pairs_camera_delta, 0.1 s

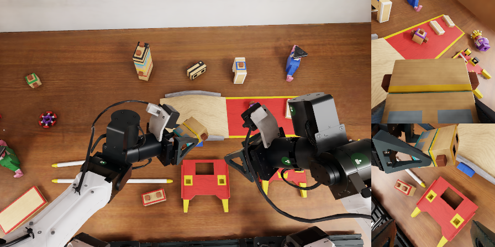R 116 63 574, -63 7 77, 68 -43 59, 66. L 3 30 667, 83 -20 52, 55 49 -68, 63. Camera 793, 0 -36 -93

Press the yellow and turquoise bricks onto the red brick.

R: position x=+34 y=+12 z=+17 rotation rx=+15.5 ry=+8.7 rz=+7.4 grip=+1 | L: position x=-10 y=-5 z=-6 rotation rx=-10.9 ry=-7.2 rz=-3.3 grip=-41
